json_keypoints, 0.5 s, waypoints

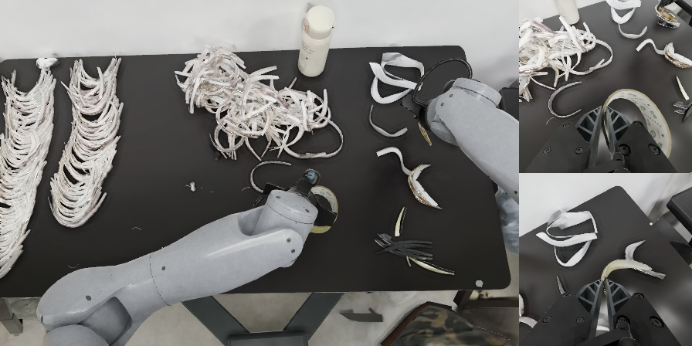R 572 -373 74, 41 -14 -90, -52 -85 -10, 3. L 398 -85 89, 45 -25 -86, -49 -87 0, 6. Camera 165 22 925, 33 -2 -94, -6 -100 0
{"right": {"points": [523.4, -355.4, 182.4, 578.3, -363.2, 75.4, 566.6, -382.4, 73.2]}, "left": {"points": [344.0, -55.0, 192.1, 391.3, -96.7, 89.2, 404.1, -73.7, 89.1]}}

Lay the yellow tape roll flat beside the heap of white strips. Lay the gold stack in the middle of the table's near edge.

{"right": {"points": [430.8, -201.7, 202.2, 485.6, -197.5, 95.0, 479.1, -216.4, 92.8]}, "left": {"points": [402.1, 69.5, 203.6, 458.1, 41.4, 100.8, 464.1, 60.5, 100.8]}}
